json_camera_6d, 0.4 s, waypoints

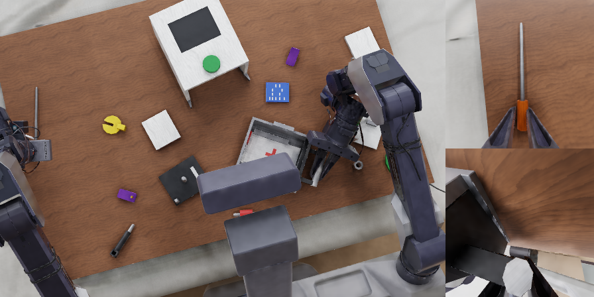R 219 58 1282, -40 85 36, 92 35 20, 15. L -446 0 1315, -2 -8 100, 100 -5 1, 14. Camera 1342, 0 -15 -99
{"right": {"position": [0.219, 0.058, 1.282], "rotation": [-0.042, -0.406, 0.913, 0.917, 0.348, 0.197], "gripper": 0.015}, "left": {"position": [-0.446, 0.000, 1.315], "rotation": [-0.045, -0.996, -0.083, 0.999, -0.046, 0.013], "gripper": 0.014}}

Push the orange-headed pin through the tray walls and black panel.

{"right": {"position": [0.219, 0.058, 1.282], "rotation": [-0.041, -0.405, 0.913, 0.917, 0.348, 0.195], "gripper": 0.000}, "left": {"position": [-0.432, 0.001, 1.278], "rotation": [-0.032, -0.995, -0.098, 0.998, -0.027, -0.048], "gripper": 0.000}}
